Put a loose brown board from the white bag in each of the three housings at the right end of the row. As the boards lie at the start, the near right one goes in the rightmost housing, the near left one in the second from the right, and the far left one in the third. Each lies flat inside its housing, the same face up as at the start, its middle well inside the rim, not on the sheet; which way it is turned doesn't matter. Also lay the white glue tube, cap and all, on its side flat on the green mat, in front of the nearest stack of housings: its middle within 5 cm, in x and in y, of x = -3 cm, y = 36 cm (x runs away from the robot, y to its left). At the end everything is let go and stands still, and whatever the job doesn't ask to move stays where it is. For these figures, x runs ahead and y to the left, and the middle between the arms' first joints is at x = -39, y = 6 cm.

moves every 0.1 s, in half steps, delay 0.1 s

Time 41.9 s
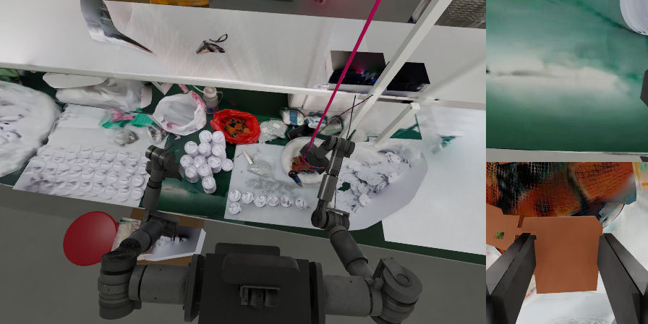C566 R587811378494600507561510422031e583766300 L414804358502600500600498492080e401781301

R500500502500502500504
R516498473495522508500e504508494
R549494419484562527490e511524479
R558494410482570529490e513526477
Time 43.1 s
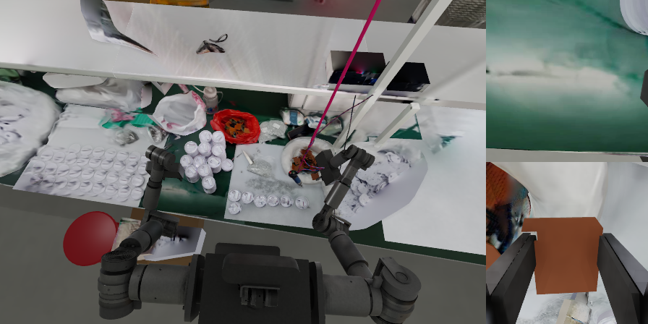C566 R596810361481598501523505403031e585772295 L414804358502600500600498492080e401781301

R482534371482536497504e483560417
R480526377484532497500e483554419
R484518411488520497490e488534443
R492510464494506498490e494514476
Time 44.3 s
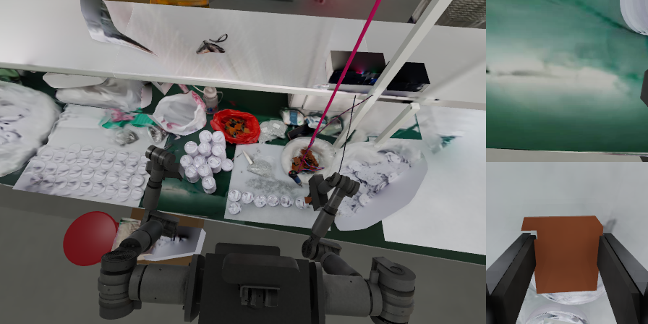C566 R581816332496600503513504401031e573785270 L414804358502600500600498492080e401781301

R483500491502496500504
hold
R500500500500500500490
hold
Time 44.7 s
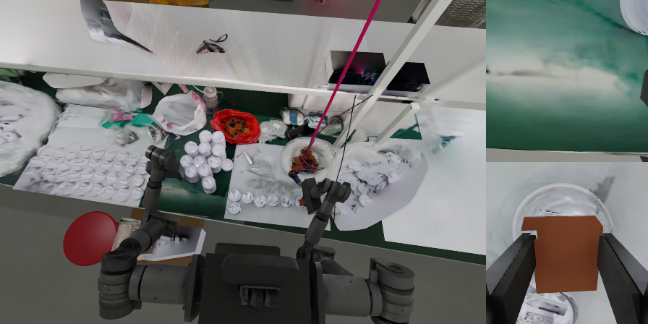C566 R579816331496600504515505401031e568785265 L414804358502600500600498492080e401781301

R500500500500500500504
R498510502498492498500e500500500
R498530506492480495490e500498506
R498536506490478493490e498496506
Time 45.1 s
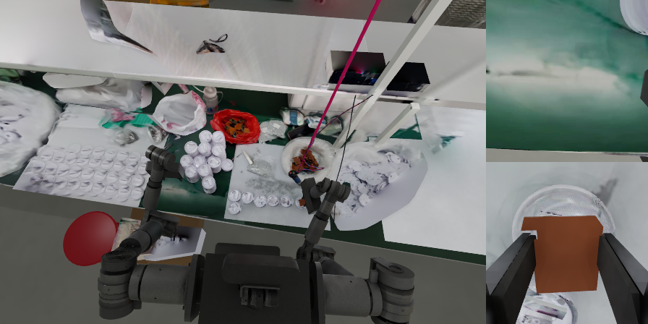C566 R579819331498600501521501402031e568785265 L414804358502600500600498492080e401781301

R496518502494488496504e498498504
hold
R500500500500500500490
hold
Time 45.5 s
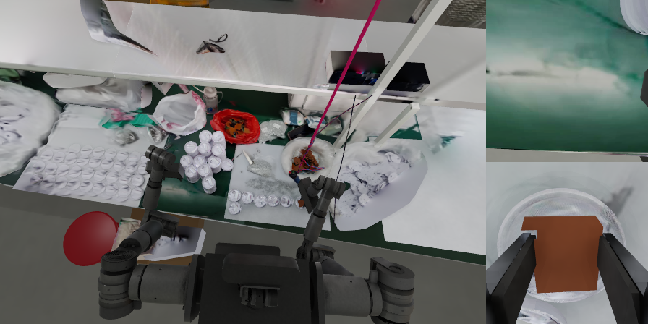C566 R579821332500600499526499404031e568785265 L414804358502600500600498492080e401781301

R500500500500500500504
R500500500500500500514
R500500500500500500505
hold
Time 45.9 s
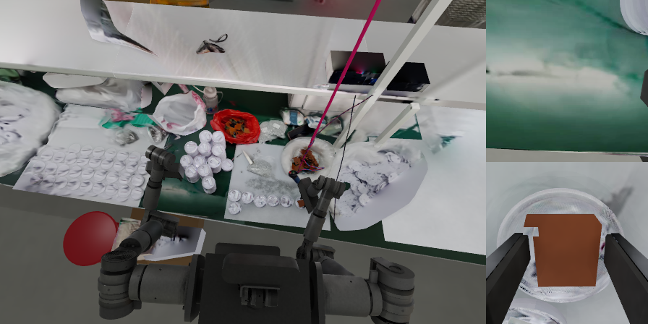C566 R579821332500600499526499404039e568785265 L414804358502600500600498492080e401781301

hold
hold
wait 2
R500492500
R500484502
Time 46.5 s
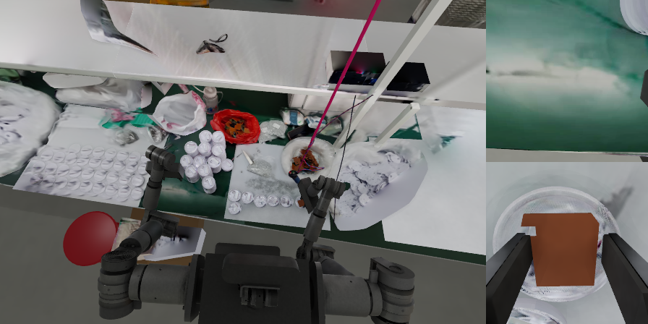C566 R579821332500600498526499404037e568785266 L414804358502600500600498492080e401781301

R500478502e533508516
R500474502e543512519
R508474503
R504472504
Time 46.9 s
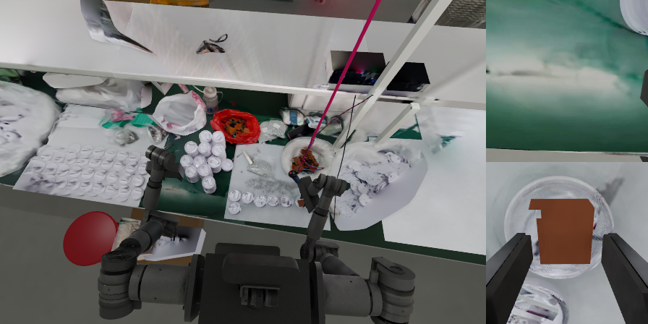C566 R578816332499600498527498404037e572785269 L414804358502600500600498492080e401781301

R500484502
R502496502e514504505
Re514506501
R504500500
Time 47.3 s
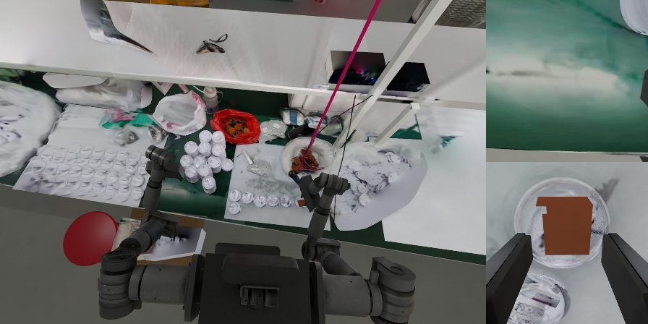C566 R578814332499600499527499404037e574785271 L414804358502600500600498492080e401781301

hold
hold
R528514500491508509500e529500518
R580530501471524524500e580496553
R594524504470528528500e592492558
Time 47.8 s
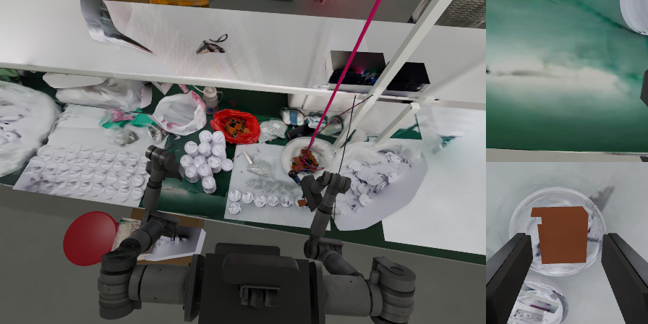C566 R582816331494600492523494403037e578785273 L414804358502600500600498492080e401781301

R559506506487516513500e552494533
R518500503
hold
hold
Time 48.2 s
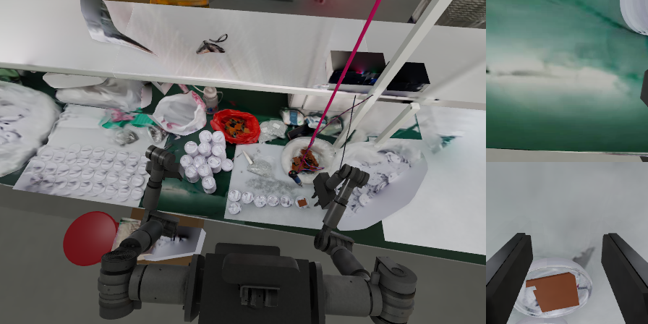C566 R592818332484597484514486402036e588784280 L414804358502600500600498492080e401781301

hold
R503496520502498502500e497490514
R510488567508494503500e491468545
R513476615514486507500e485442575
R507466634519478509500e482426587
R500464618516478507500e483428575
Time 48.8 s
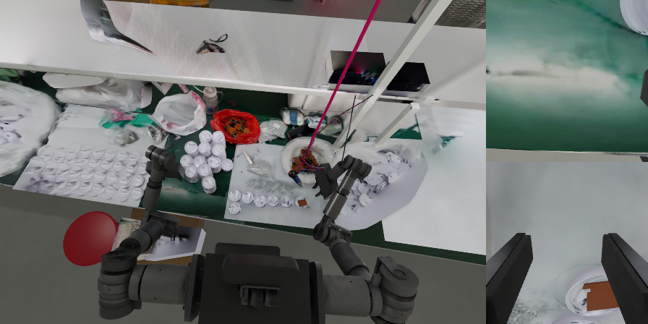C566 R595816348482598490522494403036e586777289 L414804358502600500600498492080e401781301

R493470581512484505500e487446551
R492484535506492502500e493476522
R497494508
hold
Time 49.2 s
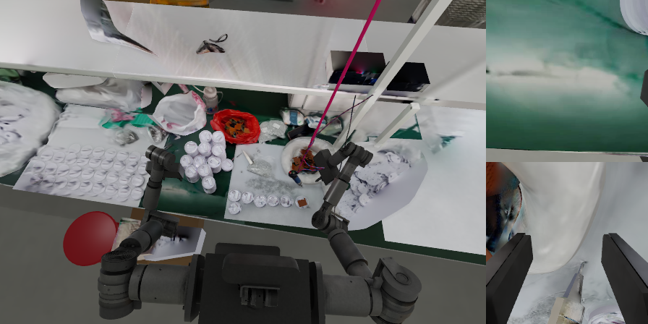C566 R595811362480598496530502405036e584768299 L414804358502600500600498492080e401781301

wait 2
R493504510500494500500e494492504
R470512536504476498500e479476515
R442514562510458495500e461458523
R422514569512448495500e453450523
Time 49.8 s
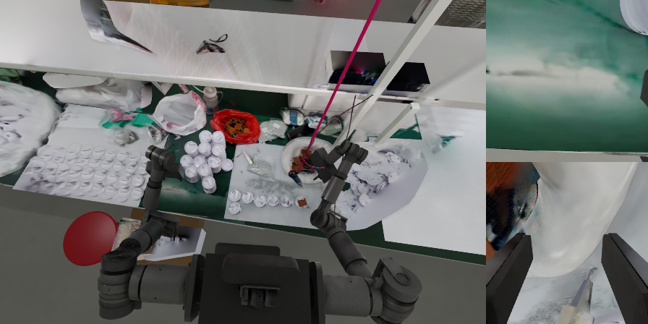C566 R591813367483598495542503409036e581765300 L414804358502600500600498492080e401781301

R418510559512450495500e457452519
R438502538508466495500e471466512
R471498516502486500500e488484507
R492498505
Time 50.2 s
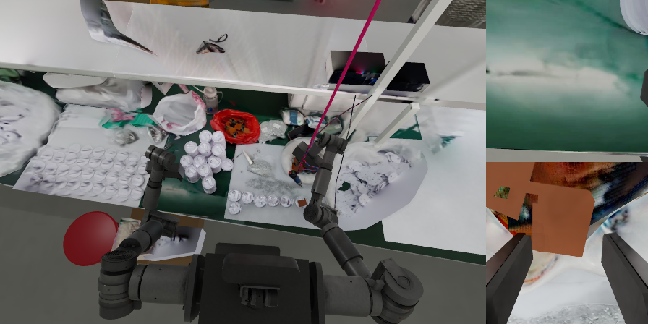C566 R577815377487599497567507426036e574757303 L414804358502600500600498492080e401781301

hold
hold
hold
R500504500500504498500e500500500
R498512500495516492500e500502500
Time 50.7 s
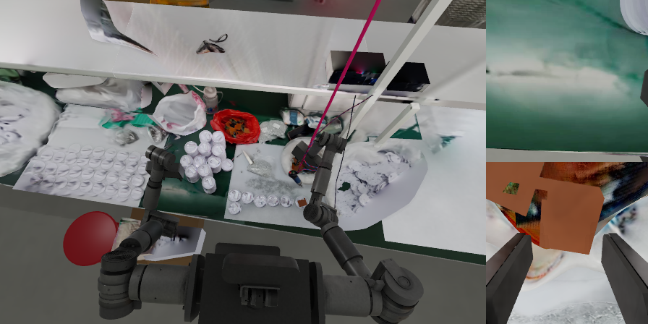C566 R577815378487599497568507427036e573757304 L414804358502600500600498492080e401781301

R496518500493524488500e502500502
R496516498495518492500e500500500
R500508500498508496500e500502500
hold
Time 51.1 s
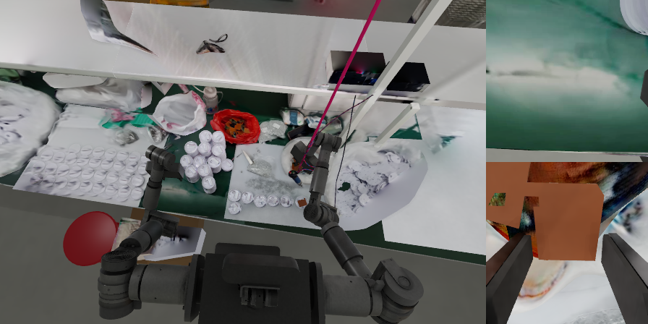C566 R576818378492600495558501419036e574756304 L414804358502600500600498492080e401781301

hold
hold
hold
R498504498e498504496
R496516496e498508494
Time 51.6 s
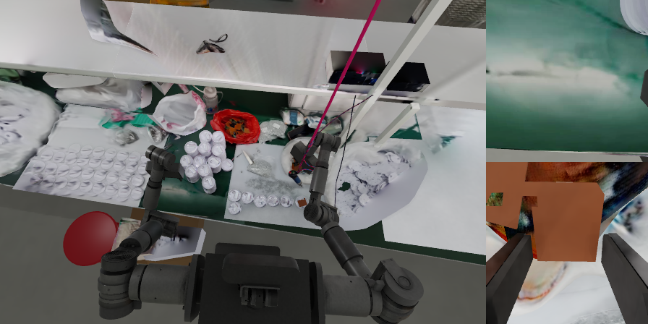C566 R576819378493600495558500418036e574757304 L414804358502600500600498492080e401781301

R496520494e498508494
R498510494e500504496
hold
hold
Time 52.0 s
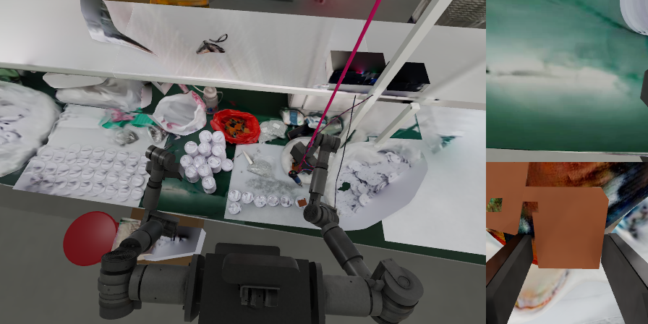C566 R576820378493600496557501418036e574757303 L414804358502600500600498492080e401781301

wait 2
R498504498e500500500
R496506494e500502498
R496506494e502502498
R498506496e502500500
R500504496
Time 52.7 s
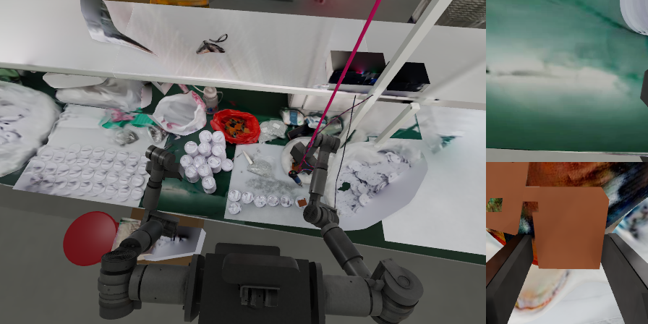C566 R576820378493600497557501418036e574758303 L414804358502600500600498492080e401781301

R500504496
R500504496
R498504496
R498504496
R500504496
R500504498
R498504498
R498504496
R498504496
R500504496
R500504496
R498504496
R500496498498500500505
R500486500498500500505
R500486502498500502500
R500486504e527500512
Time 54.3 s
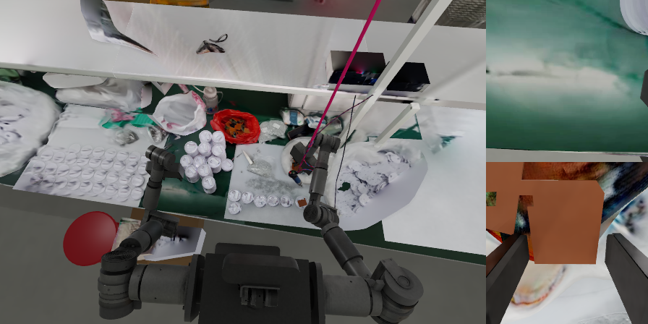C566 R576819377493600495557500418040e574758303 L414804358502600500600498492080e401781301

R502492504e525504508
R510500501
hold
hold
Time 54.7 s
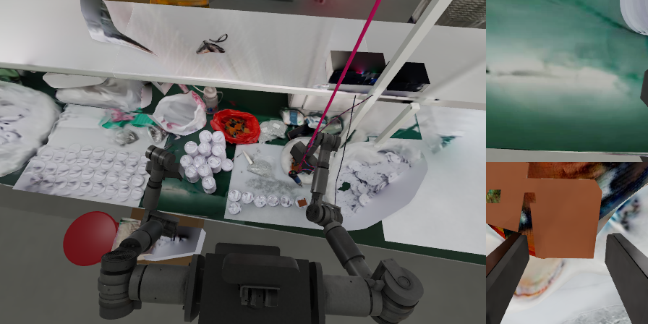C566 R575818377492600495557500418040e576758304 L414804358502600500600498492080e401781301

hold
R500502500498500500472
R500500500498500500472
R500500500500500500489
hold
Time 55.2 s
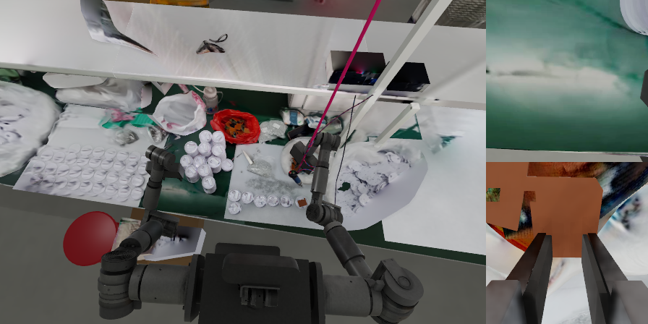C566 R575818377492599494557500418014e577758304 L414804358502600500600498492080e401781301

hold
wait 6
R504504502e502500500
R510512503e502500500
R510514503e502502498
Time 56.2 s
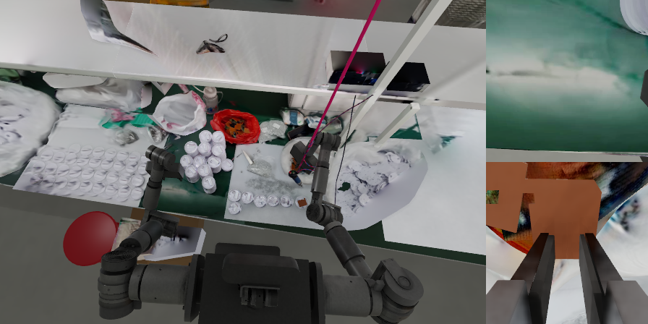C566 R576819378492599494557500418013e577758305 L414804358502600500600498492080e401781301

R504506502e500502498
hold
hold
hold
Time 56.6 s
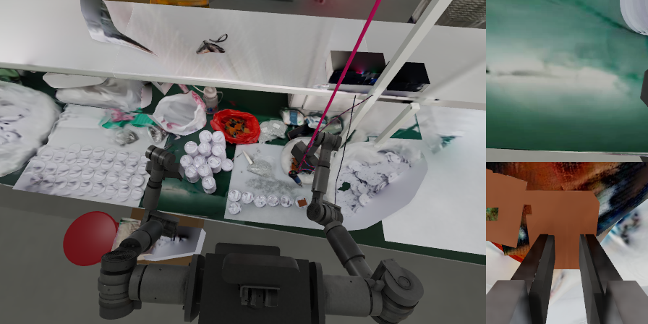C566 R577819378492599494557500418013e577758304 L414804358502600500600498492080e401781301

hold
R512502499504496496500e497510492
R536502496507492490500e499520486
R538504494505492488500e501520486
R518502497502496494500e502508494
R504502500
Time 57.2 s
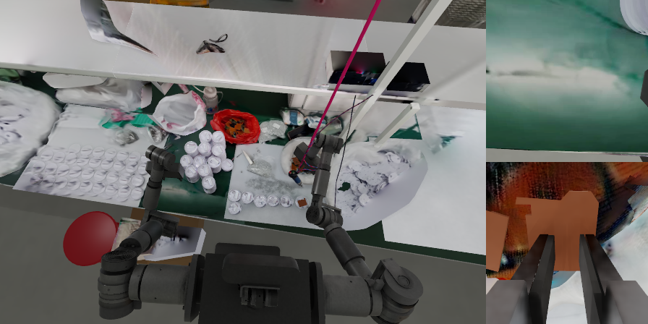C566 R582820378498600498561500420013e577760303 L414804358502600500600498492080e401781301

hold
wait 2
R506500498502492498500e500504496
R516500497504478496500e499510492
R522500497504470494500e499514488
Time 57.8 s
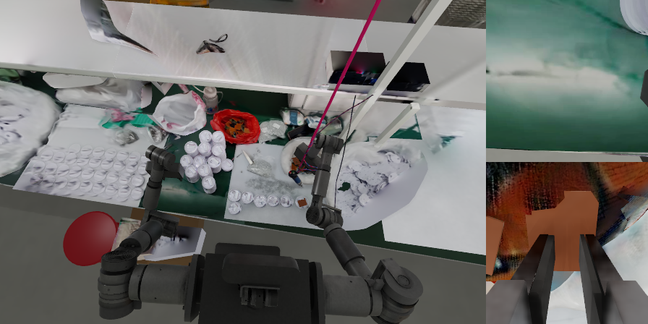C566 R584820378500600499567500426013e577761302 L414804358502600500600498492080e401781301

R518500495504476494500e499512490
R508500497502490498500e500508494
hold
hold
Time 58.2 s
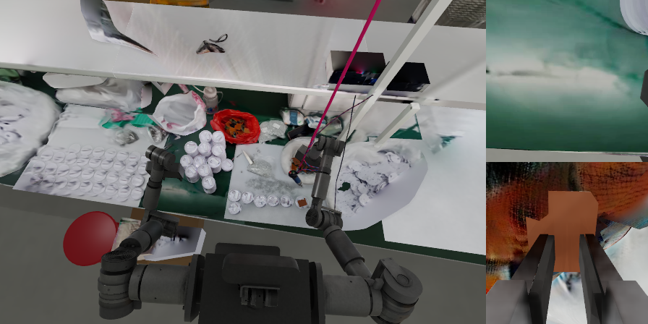C566 R587820378502600501575499434013e577763300 L414804358502600500600498492080e401781301

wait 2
R500492500
R500484500
R500488504500502500531
R500496504502502500531e522508503
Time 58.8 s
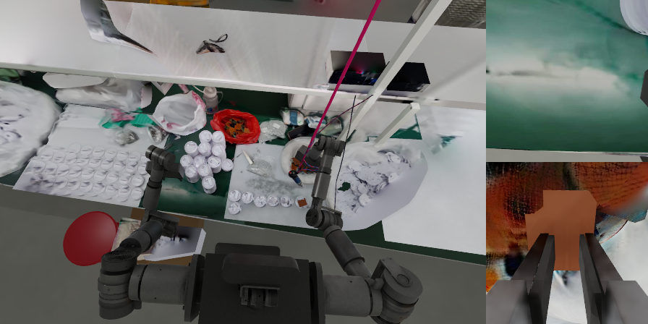C566 R587819377502600500575498434031e578763301 L414804358502600500600498492080e401781301

R500496506502502502512e526512502
R510500505
R504498504
hold
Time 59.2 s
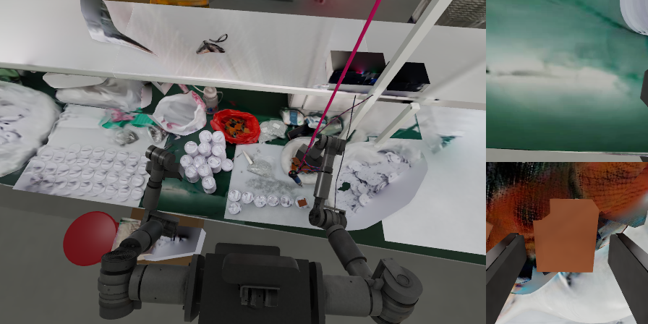C566 R587818378501600501575499433044e580764301 L414804358502600500600498492080e401781301

Re510504499
Re510504499
R504500502
hold
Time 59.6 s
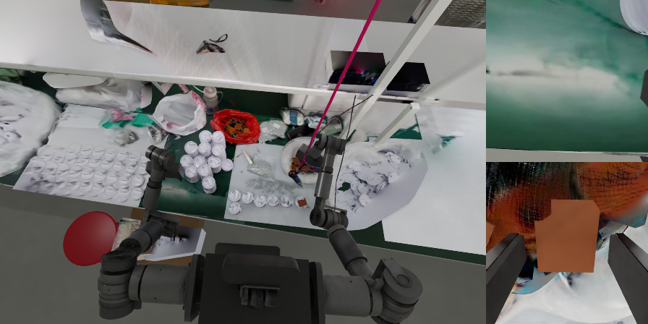C566 R587818378501600501574499433044e581764301 L414804358502600500600498492080e401781301

hold
hold
hold
hold
